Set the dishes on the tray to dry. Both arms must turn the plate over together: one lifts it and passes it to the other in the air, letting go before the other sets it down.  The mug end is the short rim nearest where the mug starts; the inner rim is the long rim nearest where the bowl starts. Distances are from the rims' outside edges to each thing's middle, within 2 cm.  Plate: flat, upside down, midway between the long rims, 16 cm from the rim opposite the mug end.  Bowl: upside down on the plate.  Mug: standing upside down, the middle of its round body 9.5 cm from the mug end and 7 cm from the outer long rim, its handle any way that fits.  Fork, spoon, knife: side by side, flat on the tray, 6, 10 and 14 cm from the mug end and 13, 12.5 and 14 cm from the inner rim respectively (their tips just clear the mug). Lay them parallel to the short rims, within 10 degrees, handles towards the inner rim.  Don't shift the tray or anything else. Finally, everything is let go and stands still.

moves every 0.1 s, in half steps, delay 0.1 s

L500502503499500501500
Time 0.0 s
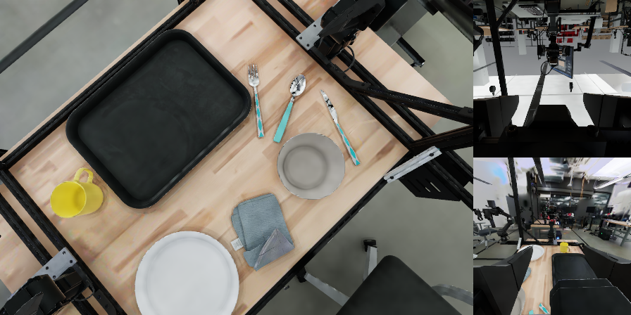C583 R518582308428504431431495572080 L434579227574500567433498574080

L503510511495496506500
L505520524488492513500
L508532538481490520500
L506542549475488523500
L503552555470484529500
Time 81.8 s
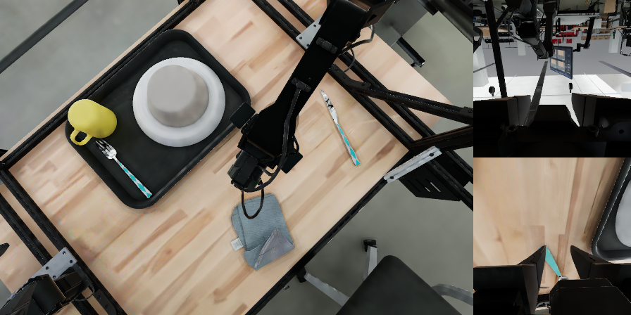C583 R516665284506598519425492565038 L434579227574501568432497574050

R561496555513460480500
R548496545512470484500
R532496533508478488500
R519498521504486493500
R509500508501494496500
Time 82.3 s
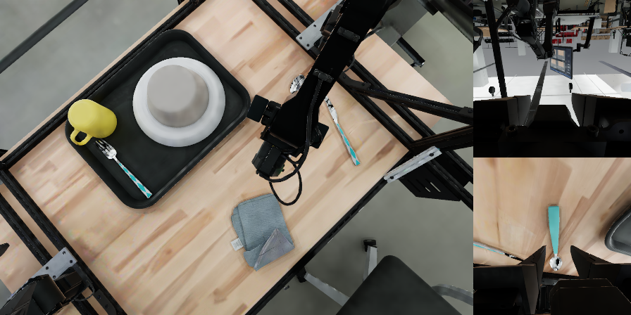C583 R528664295513594531409499541038 L434579227574501568432497574050

hold
hold
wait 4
R499512499
R499524499
R499530499500498500500
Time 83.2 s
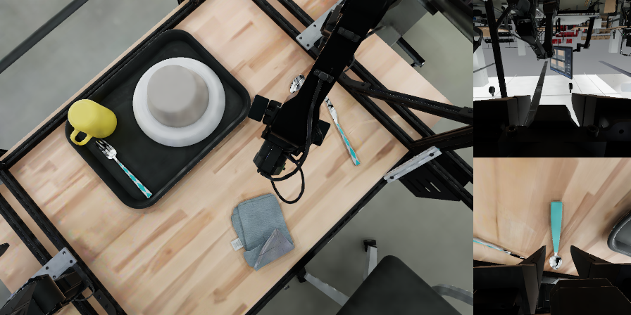C583 R529664296514594532408501539038 L434579227574501568432497574050

R500530500
R500528500500496500500
R500524500
R499520501
R499520501
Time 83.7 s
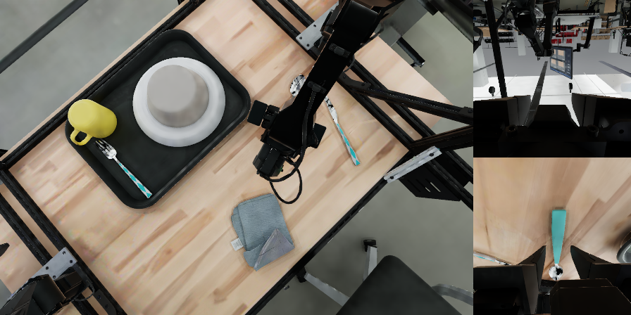C583 R529672295514594531407501538038 L434579227574501568432497574050

R500520500
R500514500
R499504501501500501462
R500500503503500500462
R500500500500500500475
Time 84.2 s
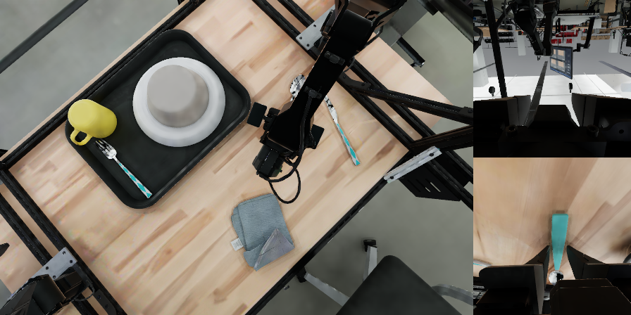C583 R528675295513594531407501538022 L434579227574501568432497574050

R500500500500500500484
R500500500500500500484
R501500501500500500484
R500488500
R501476501
R500470500
R500470500
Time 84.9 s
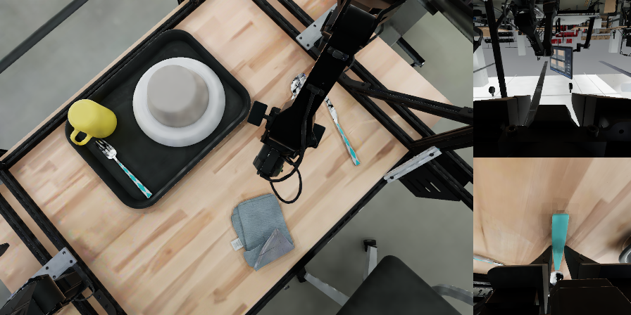C583 R529672295513594531407500537017 L434579227574501568432497574050

R499470499
R499472499
R500484497
R500494500
hold
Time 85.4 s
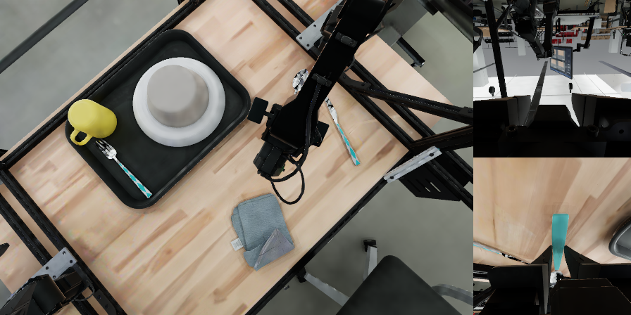C583 R528666295513594531407500538017 L434579227574501568432497574050

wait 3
R494498492499496501490
R475492474496486504490
R450486448489472509490
R428476425483462515490
R414466411484454520490
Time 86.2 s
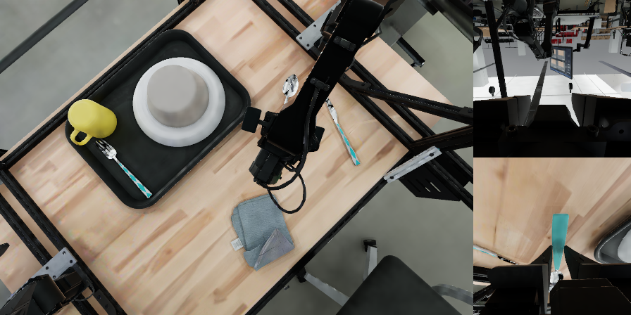C583 R522664288506596528403498526017 L434579227574501568432497574050

R405458403485450525490
R403452401488448527490
R406446407491450527490
R415444418494454527490
R431450433497462524490
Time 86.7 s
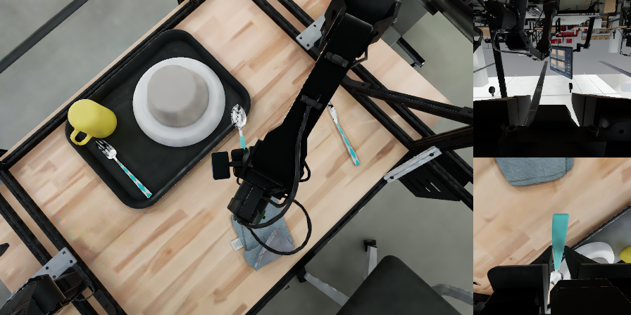C583 R501655267480597515403481488017 L434579227574501568432497574050

R447462451499472518490
R468476470500484511490
R487490488500492506490
hold
hold
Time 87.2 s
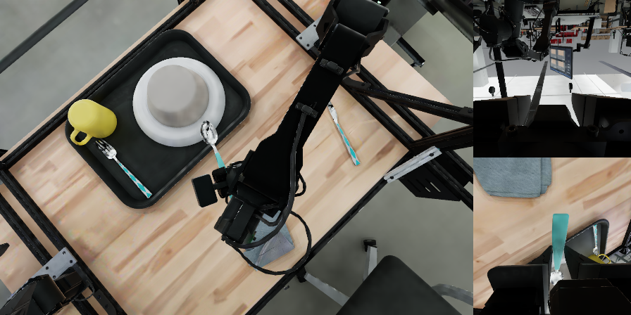C583 R489647256465593507411469468017 L434579227574501568432497574050

hold
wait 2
R494502497
R474508495503494503490
R445516495504488507490
R421524497505482510490
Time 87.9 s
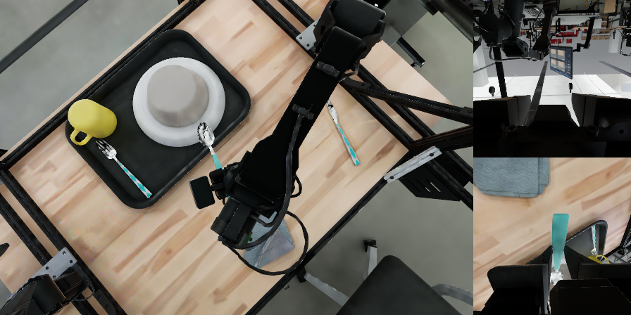C583 R486648256463593507412468465017 L434579227574501568432497574050

R402528499505478513490
R387530504509476517490
R380532511512476517490
R380532519513476518490
R385532526516478518490
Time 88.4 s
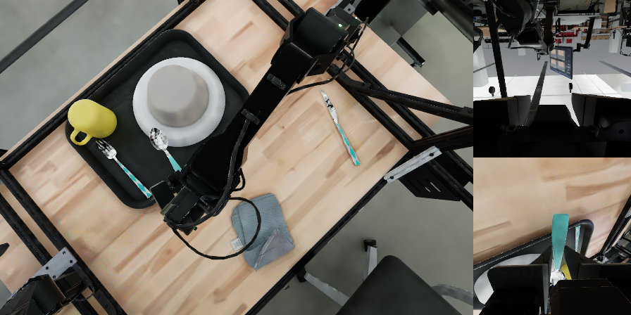C583 R460656257452587505425461446017 L434579227574501568432497574050

R395528530516480518490
R412522530515484514490
R434518526512488511490
R460512517507494507490
R485506508
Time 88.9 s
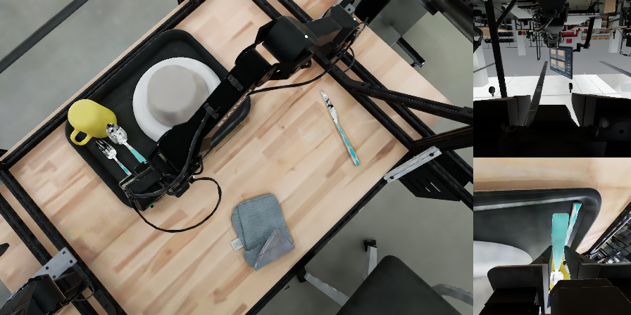C583 R438662263441580506439460432017 L434579227574501568432497574050

hold
hold
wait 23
R496512496494500495490
R491524495488500489490
R490526493485500486490
